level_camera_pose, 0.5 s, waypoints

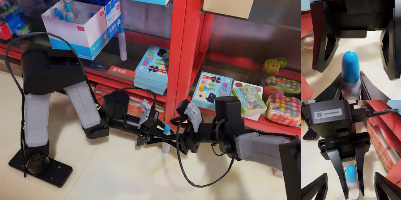R 60 612 438, -86 38 35, 39 4 92, 68. L 57 645 443, 96 16 -23, -23 2 -97, 21. Camera 736, 0 74 68, 100 0 0
R515653360414538535539504592068 L514661361596516477477502403021

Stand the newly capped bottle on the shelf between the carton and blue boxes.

R522648357414536536538499592069 L504653365597520486486499401000
